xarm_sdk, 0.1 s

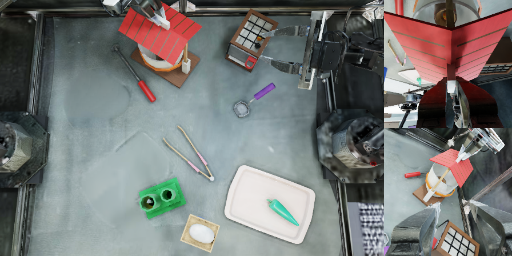R 183 -180 251, 25 92 -32, 85 -5 53, 37. L 272 53 211, -31 -45 -84, 83 -56 0, 9. Camera -122 -7 845, 21 -2 -98, -1 -100 2
right.set_servo_cartesian([183.1, -179.6, 250.6, 120.9, -52.1, 139.6])
right.set_gripper_position(484)
left.set_servo_cartesian([272.3, 53.0, 210.9, 179.9, 32.9, 55.6])
left.set_gripper_position(123)

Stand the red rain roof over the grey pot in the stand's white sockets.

right.set_servo_cartesian([183.0, -179.6, 250.4, 121.0, -52.1, 139.5])
right.set_gripper_position(498)
left.set_servo_cartesian([272.4, 53.0, 202.5, 180.2, 33.1, 55.7])
left.set_gripper_position(0)
